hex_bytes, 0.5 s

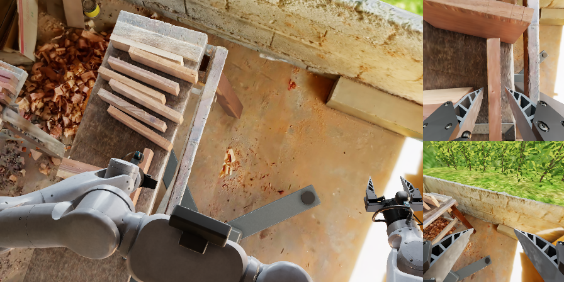R 457 1373 145, 0 57 82, 100 -2 1, 78. L -220 1582 174, 5 99 15, 95 1 -32, 41. Camera 1646, 0 98 18, 100 0 0

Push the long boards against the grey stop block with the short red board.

8008008008008008000007ED80E8967E77F17FBFFF
